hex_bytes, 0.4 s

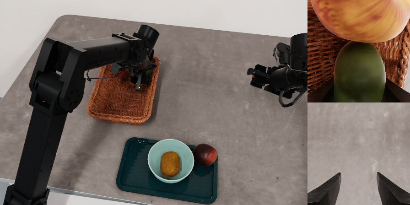R 313 579 528, -21 82 54, 94 32 -13, 46. L -27 663 678, 9 83 55, 15 -55 82, 46. Camera 702, 0 78 63, 100 0 0

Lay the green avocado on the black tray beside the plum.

80080080080080080078C7F780C78A806802808F98
